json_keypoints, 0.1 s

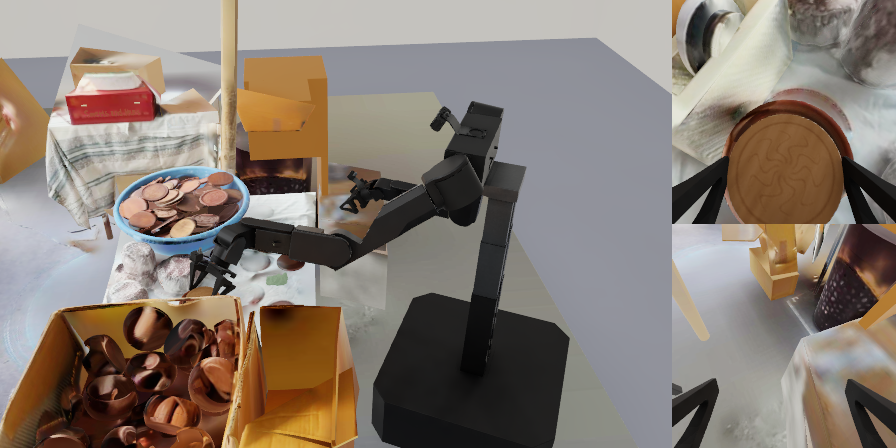R 603 -285 -116, 83 -12 -54, -4 -99 15, 99. L 695 585 66, 23 67 -71, 94 -35 -2, 87. Base. Camera -151 1713 1229, 31 -77 -56, -93 -37 0
{"right": {"points": [503.1, -270.5, -50.5, 605.3, -225.6, -124.6, 600.2, -343.5, -107.0]}, "left": {"points": [667.5, 505.0, 150.5, 745.4, 566.6, 64.6, 645.1, 603.7, 66.8]}, "base": [0.0, 0.0, 0.000]}

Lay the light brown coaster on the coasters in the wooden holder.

{"right": {"points": [503.1, -270.5, -50.4, 605.4, -225.6, -124.5, 600.3, -343.5, -106.8]}, "left": {"points": [668.8, 505.8, 155.9, 743.0, 568.8, 70.6, 652.2, 602.0, 71.0]}}
